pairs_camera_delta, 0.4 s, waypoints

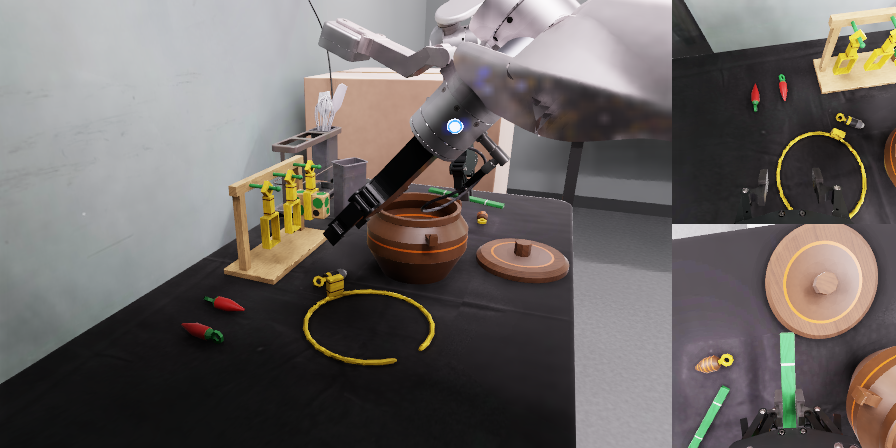R 236 -57 873, 13 94 33, -50 35 -79, 13. L 16 -1 528, -55 57 60, 53 -32 79, 49. Camera 364, -2 -93 -37

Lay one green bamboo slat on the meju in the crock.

R: position x=-8 y=-21 z=-74 rotation rx=+5.3 ry=+6.3 rz=+9.3 grip=-13 | L: position x=+0 y=+0 z=+0 rotation rx=+0.0 ry=-0.1 rz=+0.0 grip=+1
